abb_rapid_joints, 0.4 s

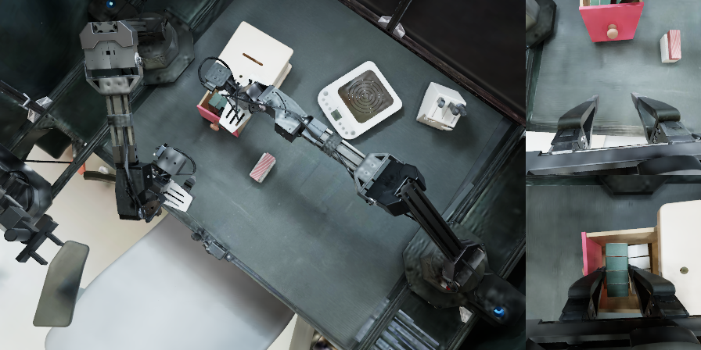R joints -2 49 -42 11 53 -8, -23 200 67, -14 49 -86, 99 9 -11, 36. L joints -48 27 -3 19 97 -148, -223 185 81, 59 8 -80, 10 -99 -2, 56. Camera -243 -85 1218, 12 9 -99, 61 -79 0
T_ROB_R: MoveAbsJ [-1.9,48.8,-42.4,11.3,53.1,-8.2], vmax, fine, tool0;
T_ROB_R: g_MoveTo 36.5;
T_ROB_L: MoveAbsJ [-48.5,26.8,-3.0,19.0,97.3,-147.7], vmax, fine, tool0;
T_ROB_L: g_MoveTo 55.9;

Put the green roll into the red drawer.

T_ROB_R: MoveAbsJ [-1.9,48.9,-43.1,11.2,53.7,-8.1], vmax, fine, tool0;
T_ROB_R: g_MoveTo 49.1;
T_ROB_L: g_MoveTo 56.2;
